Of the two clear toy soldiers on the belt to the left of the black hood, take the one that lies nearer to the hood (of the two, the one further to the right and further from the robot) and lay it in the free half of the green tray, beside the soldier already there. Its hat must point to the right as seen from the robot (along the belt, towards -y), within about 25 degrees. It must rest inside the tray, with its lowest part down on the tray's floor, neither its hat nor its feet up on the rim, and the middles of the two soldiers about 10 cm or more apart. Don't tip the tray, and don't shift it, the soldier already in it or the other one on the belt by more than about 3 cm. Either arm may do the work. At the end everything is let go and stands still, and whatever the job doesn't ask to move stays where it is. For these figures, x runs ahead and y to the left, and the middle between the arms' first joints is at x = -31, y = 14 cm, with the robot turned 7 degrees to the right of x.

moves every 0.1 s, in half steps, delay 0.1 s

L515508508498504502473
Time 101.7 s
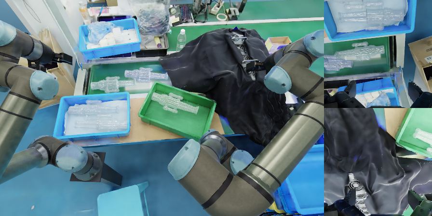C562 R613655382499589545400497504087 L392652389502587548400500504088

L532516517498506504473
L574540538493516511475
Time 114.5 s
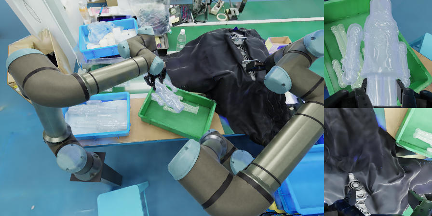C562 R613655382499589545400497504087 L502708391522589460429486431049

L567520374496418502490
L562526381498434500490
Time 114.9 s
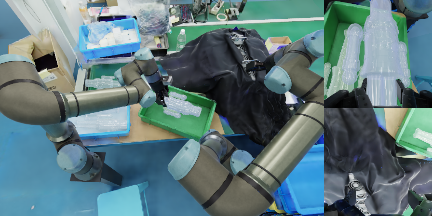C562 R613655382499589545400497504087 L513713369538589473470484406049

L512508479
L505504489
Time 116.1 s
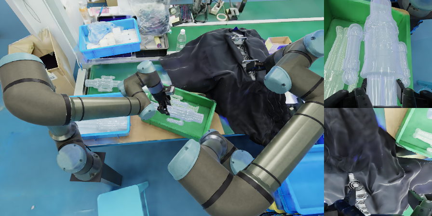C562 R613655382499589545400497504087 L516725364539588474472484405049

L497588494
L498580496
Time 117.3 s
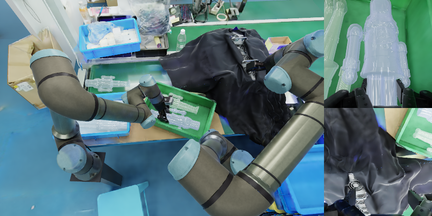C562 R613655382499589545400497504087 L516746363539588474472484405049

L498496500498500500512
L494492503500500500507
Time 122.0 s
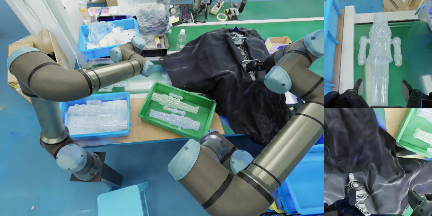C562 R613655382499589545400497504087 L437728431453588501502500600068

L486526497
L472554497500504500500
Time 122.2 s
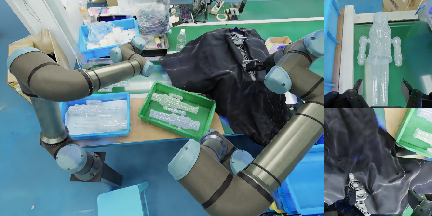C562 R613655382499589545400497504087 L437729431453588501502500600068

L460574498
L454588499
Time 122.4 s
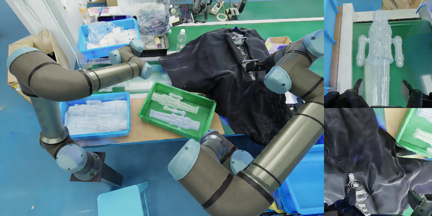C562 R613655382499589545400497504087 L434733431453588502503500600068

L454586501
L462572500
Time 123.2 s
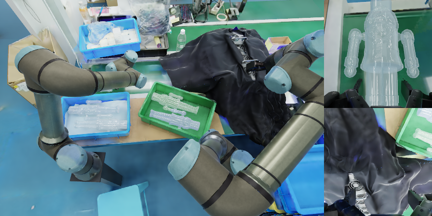C562 R613655382499589545400497504087 L425751431453588502504500600068

L498504498
L498504498
L498504498
L498504498
hold
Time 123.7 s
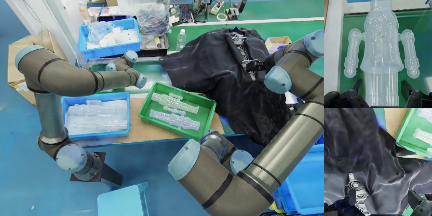C562 R613655382499589545400497504087 L425752431453588502504500600068

hold
hold
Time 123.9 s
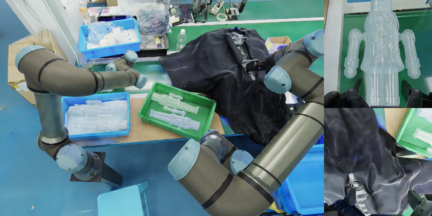C562 R613655382499589545400497504087 L425752431453588502504500600068

hold
L500500500500500500460
L500500500500500500460
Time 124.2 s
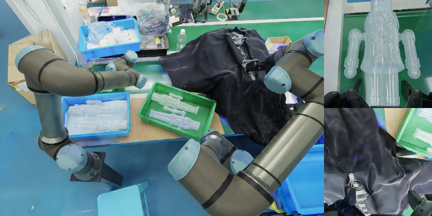C562 R613655382499589545400497504087 L425752431453588502504500600067

L500500500500500500460
L500500500500500500460
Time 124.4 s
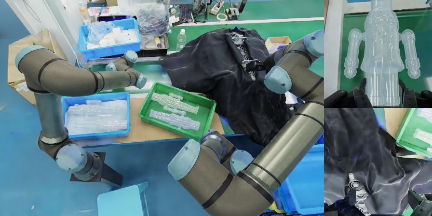C562 R613655382499589545400497504087 L425752431453588502504500600052

L500500500500500500460
L500500500500500500460
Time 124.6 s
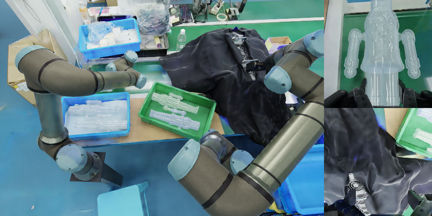C562 R613655382499589545400497504087 L425752431453588502504500600051

L506496499
L512494501500496500490
L526492501500492500490
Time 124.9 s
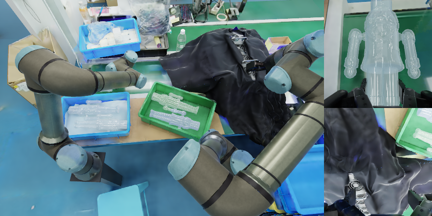C562 R613655382499589545400497504087 L425752431453588502504500600051

L539492504500488500490
L545496503500488500490
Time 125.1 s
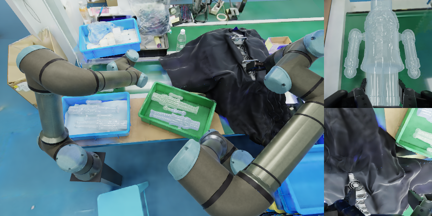C562 R613655382499589545400497504087 L427751431453588500501500600051

L543500504500486500490
L530504503502490500490
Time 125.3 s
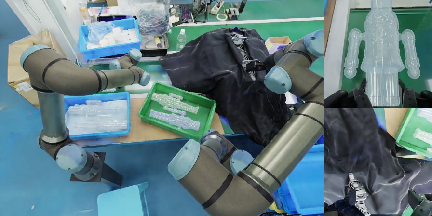C562 R613655382499589545400497504087 L431751431453588498496500600051

L520506502500492500490
L510504499
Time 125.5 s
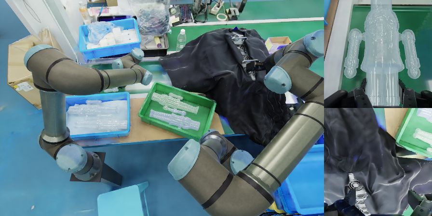C562 R613655382499589545400497504087 L434751432453588497493500600051

L506500499
hold
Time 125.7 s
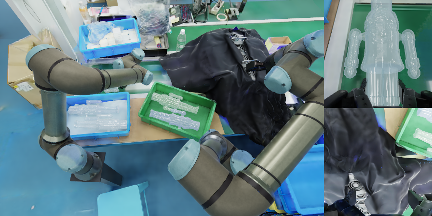C562 R613655382499589545400497504087 L434752432453588496492500600051

hold
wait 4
L502498502502500498517
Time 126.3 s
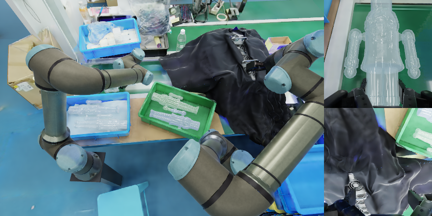C562 R613655382499589545400497504087 L434752431453588496492500600051

L500498502502500500517
L502496500500500500517
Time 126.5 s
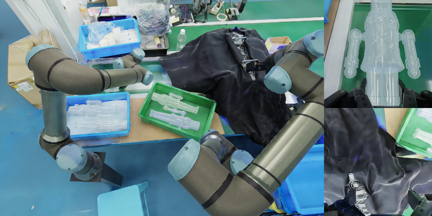C562 R613655382499589545400497504087 L435752432453588496492500600053

L504492500500500500512
L516474500
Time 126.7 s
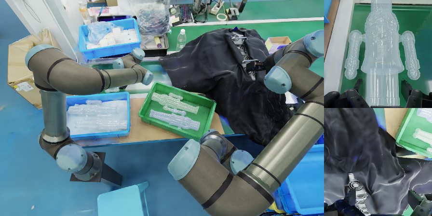C562 R613655382499589545400497504087 L435751432453588496492500600068

L523458504
L535432504
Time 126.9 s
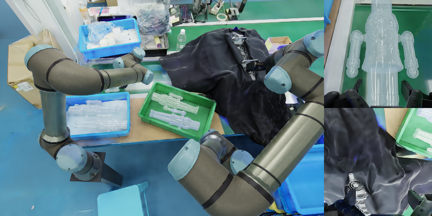C562 R613655382499589545400497504087 L436749432453588496492500600068

L541416504
L547394503
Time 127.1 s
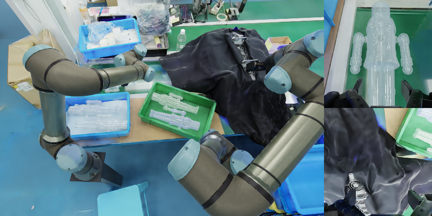C562 R613655382499589545400497504087 L439742432453588496492500600068

L545386503
L537396504
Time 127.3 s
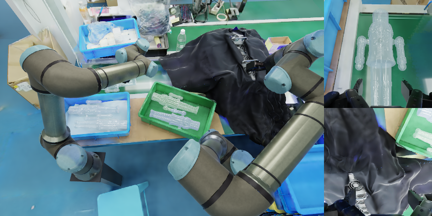C562 R613655382499589545400497504087 L443732432453588496492500600068

L526414503
L512454501
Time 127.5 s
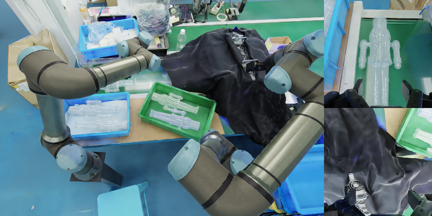C562 R613655382499589545400497504087 L447723433453588496492500600068

L506482501
hold
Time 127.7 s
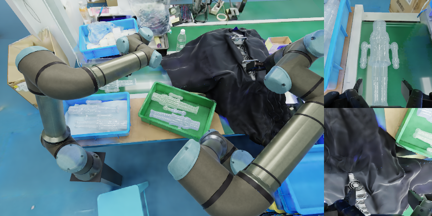C562 R613655382499589545400497504087 L448719433454588497492500600068

hold
hold
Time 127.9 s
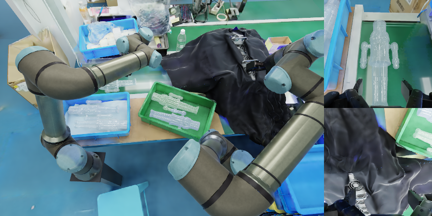C562 R613655382499589545400497504087 L448719433454588497492500600068

hold
hold
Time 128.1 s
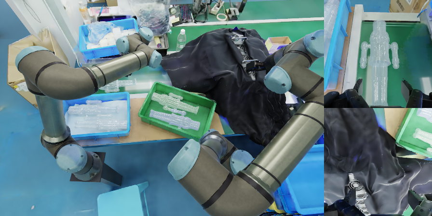C562 R613655382499589545400497504087 L448719433454589497492500600068

hold
hold
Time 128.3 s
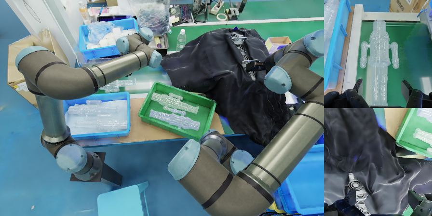C562 R613655382499589545400497504087 L448719433454589497492500600068

hold
hold
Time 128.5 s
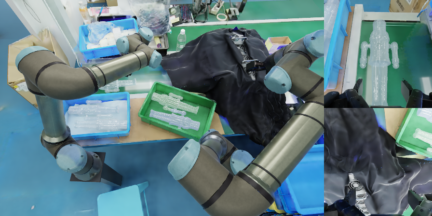C562 R613655382499589545400497504087 L448719433454589497492500600068

hold
hold
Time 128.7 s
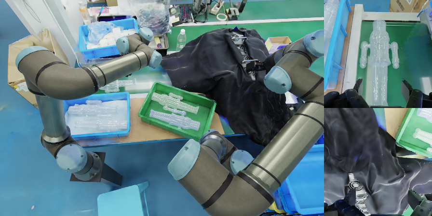C562 R613655382499589545400497504087 L448719433454589497492500600068

hold
hold
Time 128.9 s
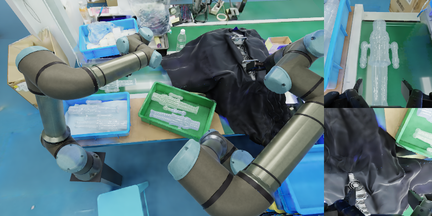C562 R613655382499589545400497504087 L448719433454589497492500600068

done
